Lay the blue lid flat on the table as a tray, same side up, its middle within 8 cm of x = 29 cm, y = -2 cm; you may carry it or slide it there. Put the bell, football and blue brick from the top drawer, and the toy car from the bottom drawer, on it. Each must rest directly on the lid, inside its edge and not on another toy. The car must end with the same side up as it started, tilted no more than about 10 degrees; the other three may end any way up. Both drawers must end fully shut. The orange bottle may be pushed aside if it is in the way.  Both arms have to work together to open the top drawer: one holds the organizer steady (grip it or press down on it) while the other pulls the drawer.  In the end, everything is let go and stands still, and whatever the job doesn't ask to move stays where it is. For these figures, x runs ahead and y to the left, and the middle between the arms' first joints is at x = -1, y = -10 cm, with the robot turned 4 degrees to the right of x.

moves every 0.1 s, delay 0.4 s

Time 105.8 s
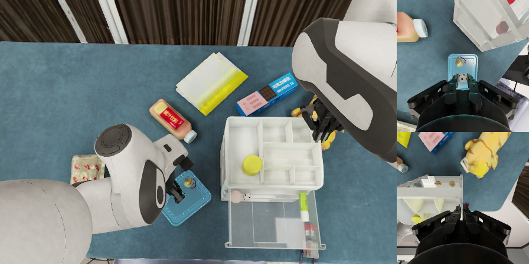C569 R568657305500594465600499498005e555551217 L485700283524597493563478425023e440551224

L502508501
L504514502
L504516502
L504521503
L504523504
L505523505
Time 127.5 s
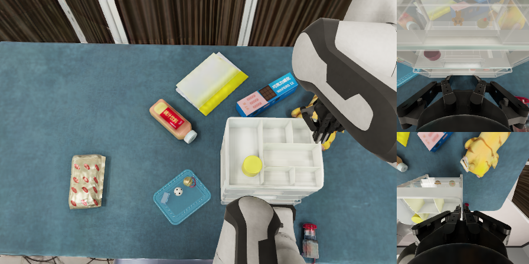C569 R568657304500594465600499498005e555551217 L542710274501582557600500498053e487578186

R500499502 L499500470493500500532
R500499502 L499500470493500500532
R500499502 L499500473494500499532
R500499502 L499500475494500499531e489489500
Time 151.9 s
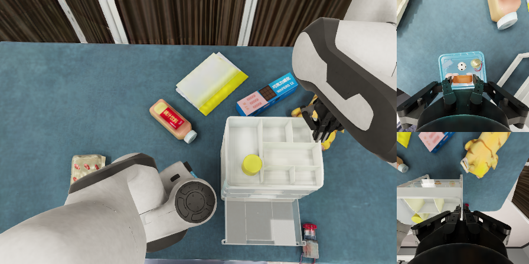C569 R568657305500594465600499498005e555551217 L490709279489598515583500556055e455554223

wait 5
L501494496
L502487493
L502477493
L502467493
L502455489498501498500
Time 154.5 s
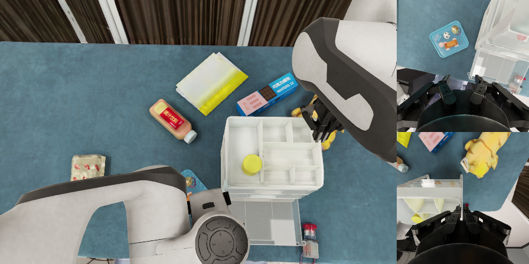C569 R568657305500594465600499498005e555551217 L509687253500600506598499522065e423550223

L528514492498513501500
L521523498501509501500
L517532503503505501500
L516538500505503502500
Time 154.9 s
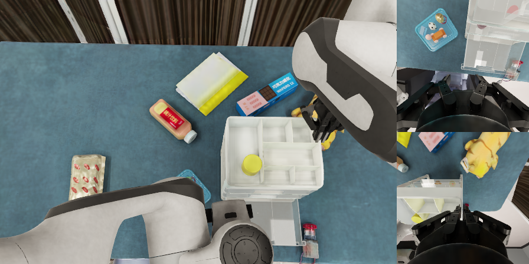C569 R568657305500594465600499498005e555551217 L518688246501600501600499509065e431550222

L517541495507502503500
L521536503510502503500
L524530510512501503500
L521520524513501502500e546518478
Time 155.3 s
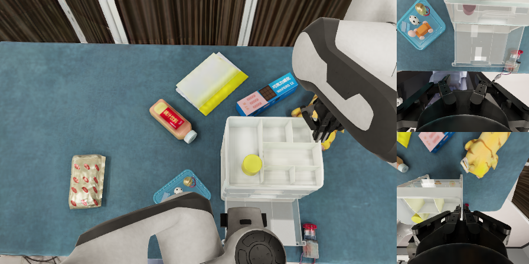C569 R568657305500594465600499498005e555551217 L523694243502600499600498500065e443550217

L516513534513500502500e535516484
L511506542517499501500
L509501547521499501500
L507499551525499500500
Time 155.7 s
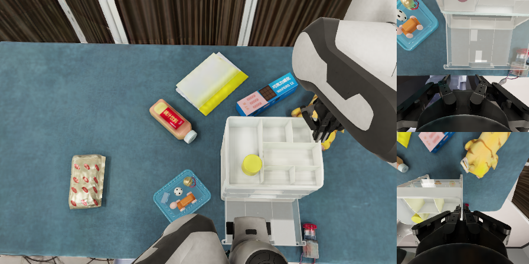C569 R568657305500594465600499498005e555551217 L527703244501600507600499499065e459554208

L507500548526499501500
L507502536521500501500
L506504532519500501500
L505504531517500501500
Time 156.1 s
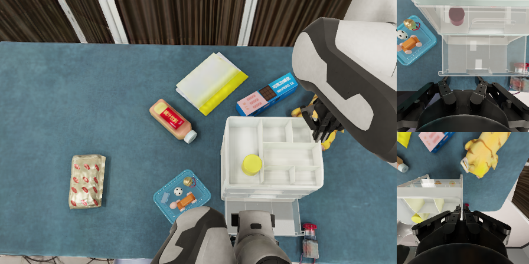C569 R568657305500594465600499498005e555551217 L529706255501597523600499498065e467558203

L504503526513499501500
L505502524511499501500
L506501521508499501500
L507500519506499501500
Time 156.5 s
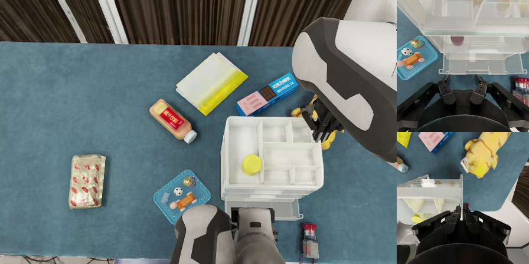C569 R568657305500594465600499498005e555551217 L529706265502592540600499498065e474564192

L506500514505499500500
L505499513504499500500
L504499514504499500500
L503498515504499500500
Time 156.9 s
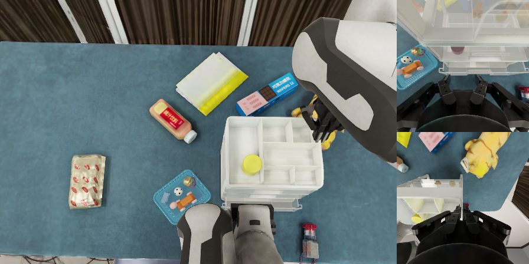C569 R568657305500594465600499498005e555551217 L529707270501588548600500498065e479570187

L502498516504499500500
L501498516504499500500
L502499513503499500500
L502500510
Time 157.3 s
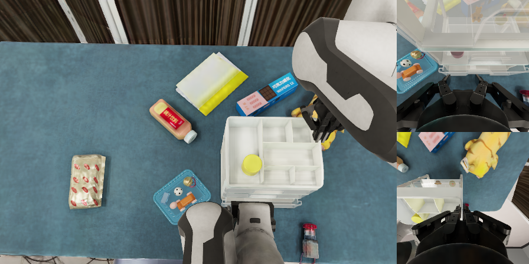C569 R568657305500594465600499498005e555551217 L529707273501587550600500498065e481571186

L503500507
L503500506
L503500506
L503500506
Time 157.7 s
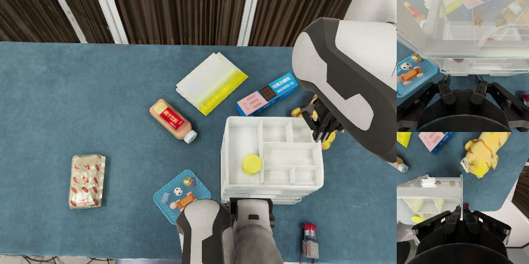C569 R568657305500594465600499498005e555551217 L529707275501586551600499498065e482572186

L503500506
L503500504
L503500503
hold
hold
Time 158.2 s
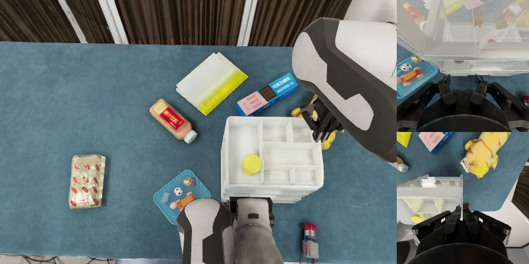C569 R568657305500594465600499498005e555551217 L529707276501586552600500498065e482572186

hold
hold
R499501500500500500540 L497497488
R499501500500500500540 L494493477
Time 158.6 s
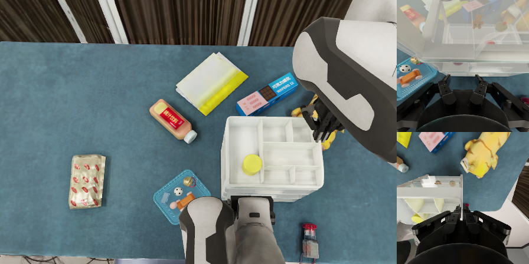C569 R568656305500594466600499498005e555551217 L529707277501585553600499499065e483573186

R499494502500500500539 L494490466496500501500
R499488505500500500527 L492488458491500500500
R499483508500500499515 L491483455484500500500
R499480511 L490478453476499500500
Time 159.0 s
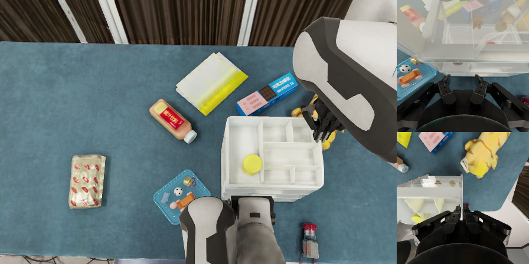C569 R568656305500594466600499498018e555551217 L530706276501585553600500499065e482573184

R499476517 L490472459470499499500
R499473521 L492469462466500499500
R500474519 L493478467470501498500
R500479517 L494489470477502498500
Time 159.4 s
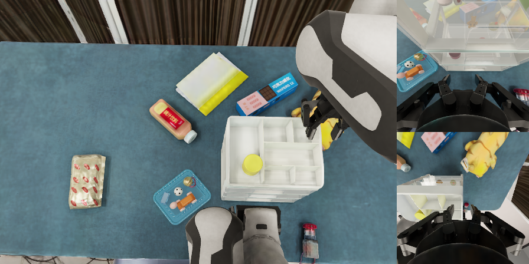C569 R568652305500594466600499498045e556551216 L531702271500585552600501499065e477570183

R500486514 L494498472484503498500
R500492512 L493504476490504500500
R500496510 L492506479493504501500
R500498510 L491507481493503501500
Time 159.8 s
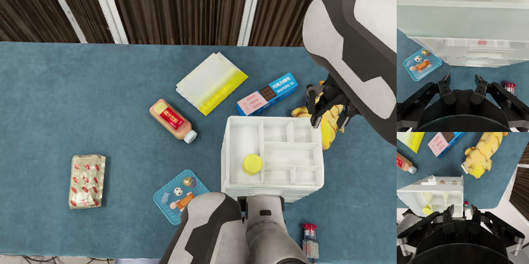C569 R568643308500594467600499498045e555551215 L531694267498594535600501502065e465558195

R500498510 L493506481494503500500
R500497511 L495504484494502499500
R500498511 L498501488495501499500
R500501510 L500500494497500498500
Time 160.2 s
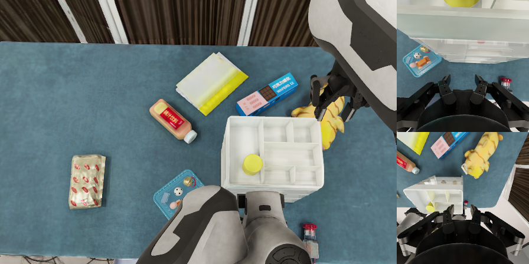C569 R568638309500594467600499498045e555551215 L530693265499596529600501500065e460555201

R500504509
R500507509 L501499503
R499507509 L500499505
R499507509 L500500505
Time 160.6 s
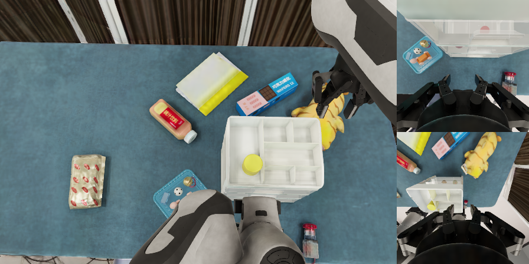C569 R568635310500594467600499498045e555551215 L529694260500597525600501498065e458554203

R500507508 L500500504
R500506507 L501500503
R501503505 L501500503
R500500502 L501500502
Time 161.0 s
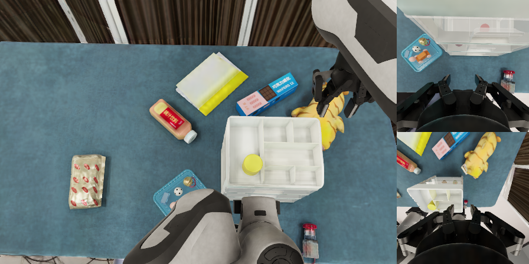C569 R568635310500594467600499498045e555551216 L529694260501597523600500499065e457553205

R500498500 L501500502
R500497498 L501500502
R500498497 L500501502
R500498497 L500501502
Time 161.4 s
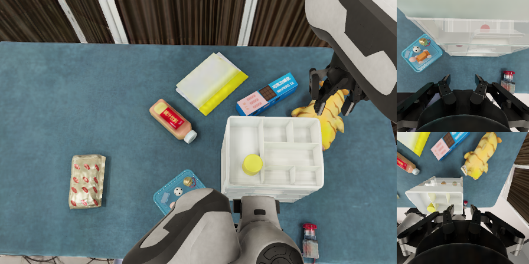C569 R568637312501594465600498498045e555552219 L529694260501597523600500499065e457553205

R500499497 L500501502
R500499497 L500501502
R499499497 L500501502
R499499497
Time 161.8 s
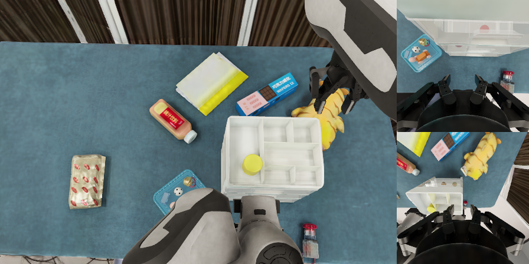C569 R568637313501594465600498498045e555552219 L529694260501597523600499499065e457553205

R499500497
R499500497
R499501498
R499502498
R499502498
R499502499
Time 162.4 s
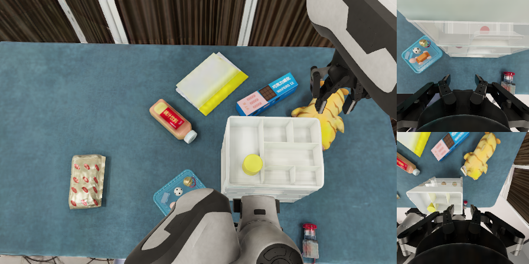C569 R568636312501594466600498498045e555552219 L529694261501597524600500499065e457554204

hold
hold
hold
hold
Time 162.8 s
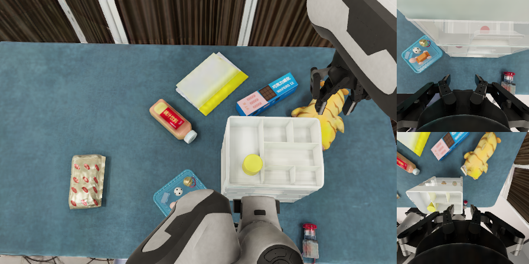C569 R568637312501594465600498498045e555552219 L529694261500597524600500499065e458554204

hold
hold
hold
hold
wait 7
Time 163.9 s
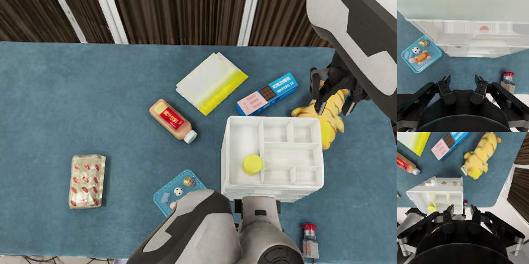C569 R568637312501594466600498498045e555551218 L529694261501597524600500499065e458554204

hold
hold
hold
hold
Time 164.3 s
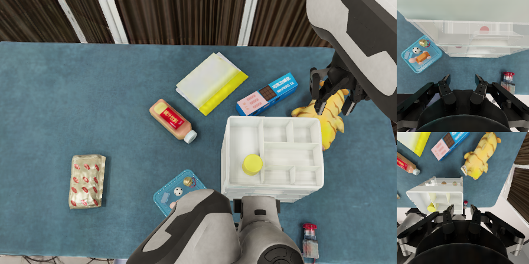C569 R568637312501594466600498498045e555551218 L529694261501597524600500499065e458554204

done
